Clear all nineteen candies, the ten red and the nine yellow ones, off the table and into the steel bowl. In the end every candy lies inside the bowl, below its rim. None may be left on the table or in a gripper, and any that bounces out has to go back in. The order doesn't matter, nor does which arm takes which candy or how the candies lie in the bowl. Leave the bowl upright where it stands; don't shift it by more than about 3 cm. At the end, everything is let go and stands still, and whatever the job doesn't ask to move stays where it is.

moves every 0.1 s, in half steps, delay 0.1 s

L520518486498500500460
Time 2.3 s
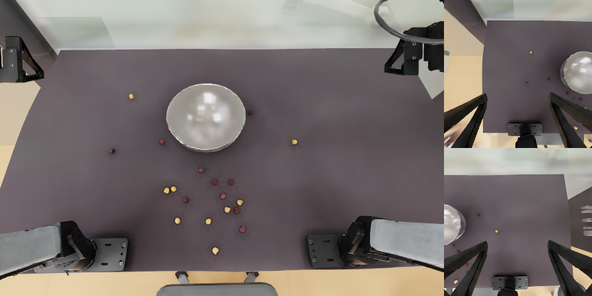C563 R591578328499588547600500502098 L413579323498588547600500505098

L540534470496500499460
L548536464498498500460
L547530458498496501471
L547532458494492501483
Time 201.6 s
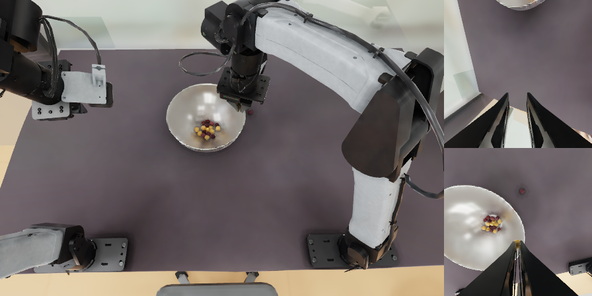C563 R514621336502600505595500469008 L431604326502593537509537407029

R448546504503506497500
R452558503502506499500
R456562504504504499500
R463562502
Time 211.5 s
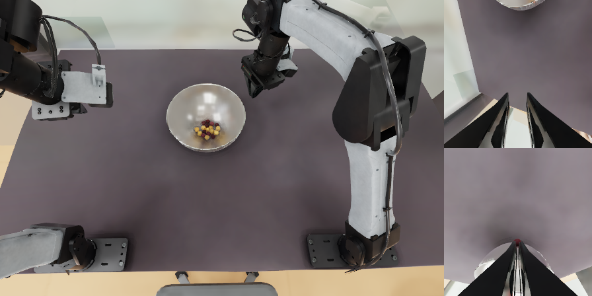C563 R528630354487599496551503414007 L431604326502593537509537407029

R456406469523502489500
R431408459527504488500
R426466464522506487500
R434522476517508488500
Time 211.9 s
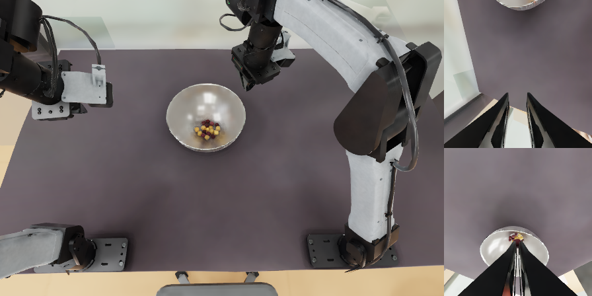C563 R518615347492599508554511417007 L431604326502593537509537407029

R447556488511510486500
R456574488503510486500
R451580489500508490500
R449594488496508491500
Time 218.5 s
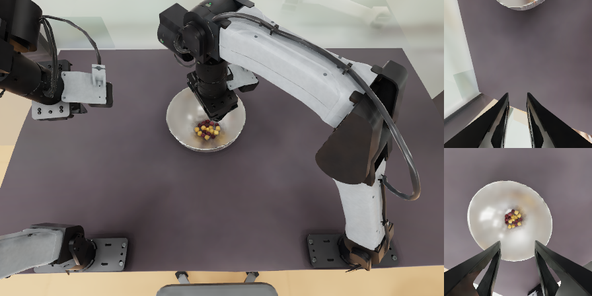C563 R500616332498599514551513415055 L431604326502593537509537407029

done
